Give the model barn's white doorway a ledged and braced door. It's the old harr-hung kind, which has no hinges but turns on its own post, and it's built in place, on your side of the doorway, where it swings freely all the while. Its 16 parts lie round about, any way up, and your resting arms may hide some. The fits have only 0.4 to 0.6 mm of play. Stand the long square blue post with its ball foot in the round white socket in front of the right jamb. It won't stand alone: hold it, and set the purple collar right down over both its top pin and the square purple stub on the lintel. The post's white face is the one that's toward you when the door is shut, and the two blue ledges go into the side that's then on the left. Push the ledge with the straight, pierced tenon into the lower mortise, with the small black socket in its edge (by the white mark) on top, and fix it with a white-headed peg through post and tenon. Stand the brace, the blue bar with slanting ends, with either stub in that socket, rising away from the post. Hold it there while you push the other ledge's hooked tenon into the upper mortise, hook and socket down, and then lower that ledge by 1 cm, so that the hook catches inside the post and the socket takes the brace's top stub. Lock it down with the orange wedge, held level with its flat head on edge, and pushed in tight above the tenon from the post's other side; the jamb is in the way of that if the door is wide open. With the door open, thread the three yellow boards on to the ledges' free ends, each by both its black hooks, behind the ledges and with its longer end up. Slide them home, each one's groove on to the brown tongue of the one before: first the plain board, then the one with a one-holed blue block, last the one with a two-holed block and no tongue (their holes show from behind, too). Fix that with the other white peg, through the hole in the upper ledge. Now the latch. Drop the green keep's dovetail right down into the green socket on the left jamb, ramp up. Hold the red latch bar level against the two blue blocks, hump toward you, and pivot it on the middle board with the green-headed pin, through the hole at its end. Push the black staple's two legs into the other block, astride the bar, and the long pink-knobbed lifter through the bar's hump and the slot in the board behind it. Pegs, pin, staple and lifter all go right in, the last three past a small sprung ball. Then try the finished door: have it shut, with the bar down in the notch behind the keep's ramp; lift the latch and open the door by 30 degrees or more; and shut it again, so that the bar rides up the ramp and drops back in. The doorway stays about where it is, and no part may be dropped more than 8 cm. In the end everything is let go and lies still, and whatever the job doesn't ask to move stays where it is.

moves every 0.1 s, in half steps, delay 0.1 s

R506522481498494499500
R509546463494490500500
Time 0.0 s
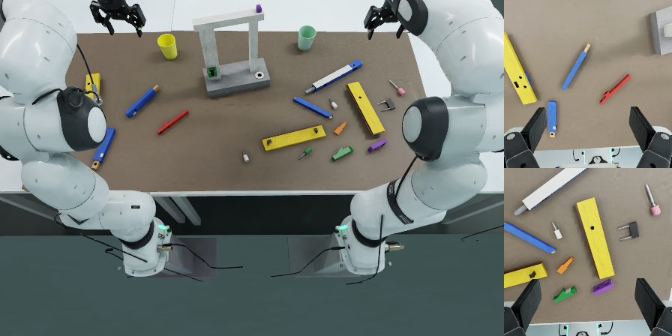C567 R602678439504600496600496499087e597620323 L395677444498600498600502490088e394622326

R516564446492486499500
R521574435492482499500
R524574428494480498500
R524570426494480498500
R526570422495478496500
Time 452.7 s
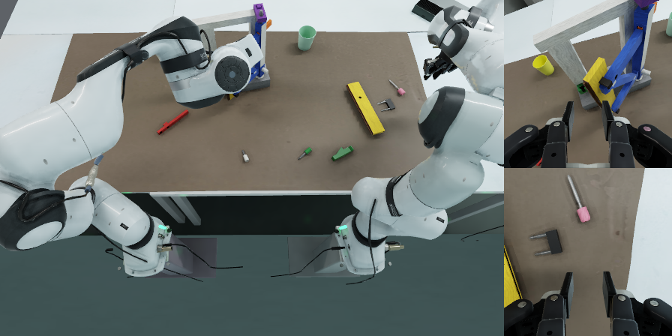C567 R660714432499600510600500508031e605621323 L474670415489567574596527489034e389620292

L491486496462534488500
L498496510462534488500
L507508529461534490500
L515518543461534490500
L522526552463532491500
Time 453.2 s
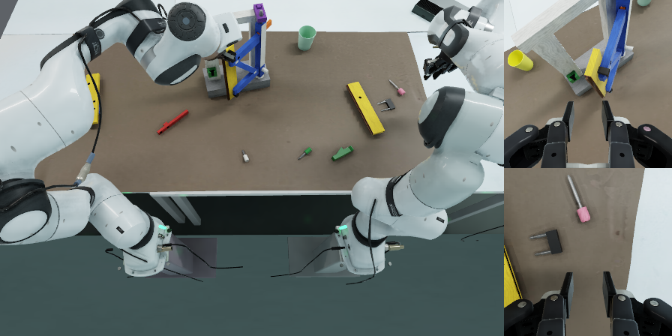C567 R660714432499600510600500508031e605621323 L469668418508583555589518459034e382621296

L526528552466528493500
L527524544471522492500
L527512524479514493500
L526506515481510494500
L522500509482510492500
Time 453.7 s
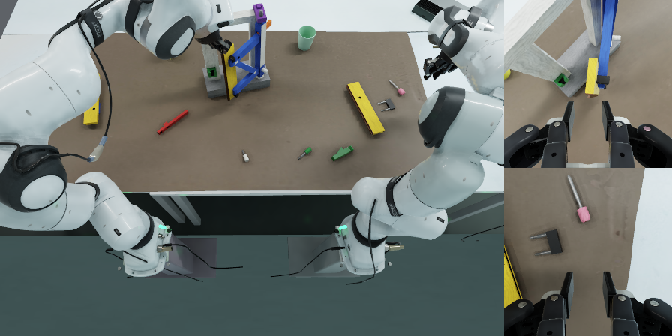C567 R660714432499600510600500508031e605621323 L470673427515590540583511445034e386619306

L518500508482510492500
L515500511483508493500
L515502511483506493500
L518502510484506491500
L518502510484508491500
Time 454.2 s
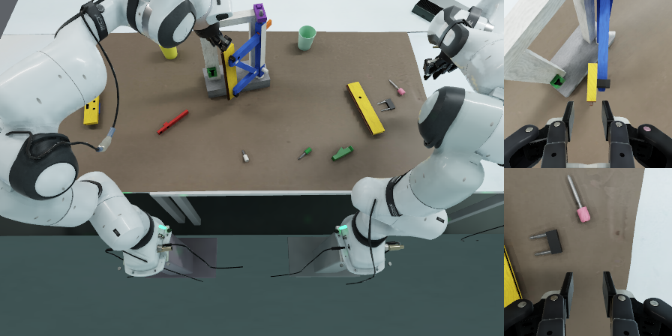C567 R660714432499600510600500508031e605621323 L471674431518593532578506438034e390619311

L517498505488504493500
L516496498490502494500
L518494492492500492500
L517492490492498492500
L515492489493498491500
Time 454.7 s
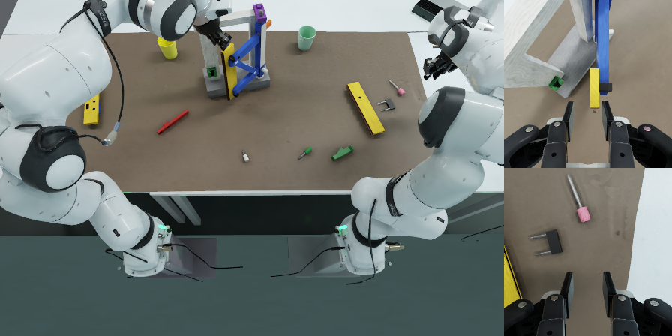C567 R660714432499600510600500508031e605621323 L471675432519594529576505436034e392619313

L515492491493498491500
L511494494494498493500
L506498496
L503500497
hold
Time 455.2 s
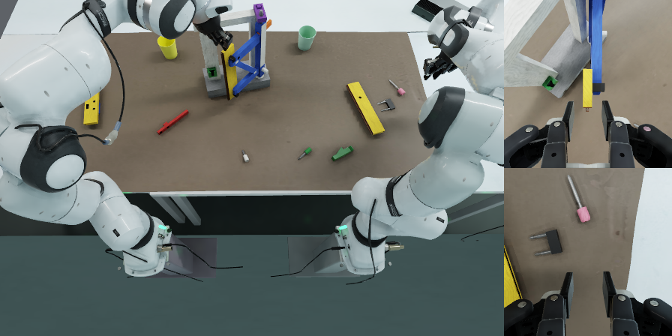C567 R660714432499600510600500508031e605621323 L473674431522594526577500436034e392619313

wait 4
L504516506
L507530509
L506532511
L508536512
L508534512503502499500
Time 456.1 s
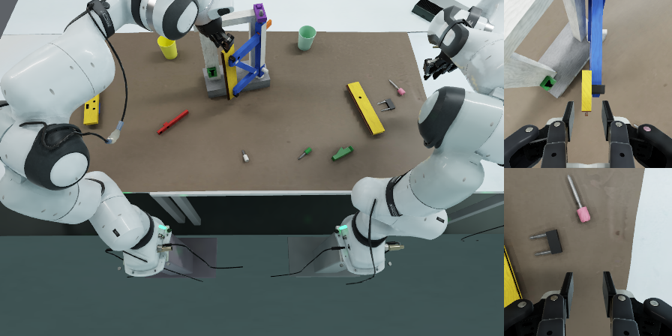C567 R660714432499600510600500508031e605621323 L474678432521595525577499437034e394620315

L507530509
L504528506
L503526503
L502524501
L500522500
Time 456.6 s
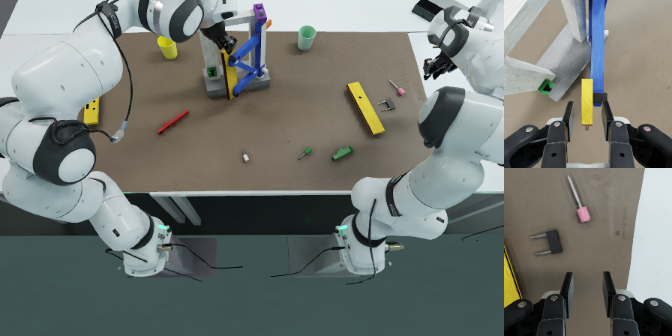C567 R660714432499600510600500508031e605621323 L475681434521595525577500436034e396620316

L500522500
L500522500
L498518499
L498514499
L496510498
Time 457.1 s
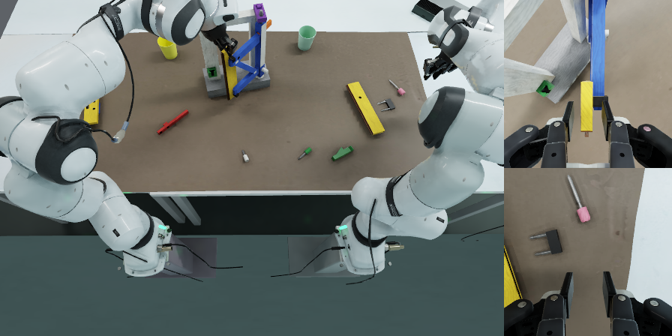C567 R660714432499600510600500508031e605621323 L476684434521595525577500436034e396620317

L497508497
L497508497
L497508497
L497508497
L496506494
L494500493
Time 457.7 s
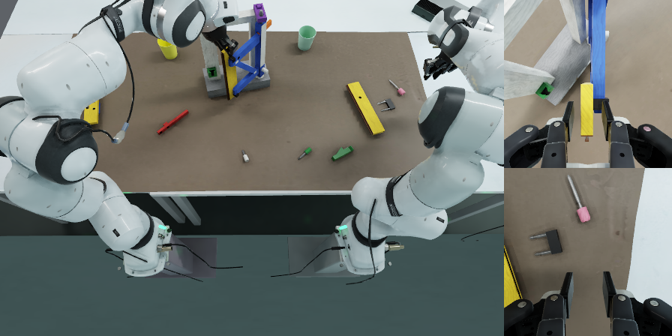C567 R660714432499600510600500508031e605621323 L476685435521594526577500436034e396620317

L494496493
L494494493
L494494493
L495496496
hold
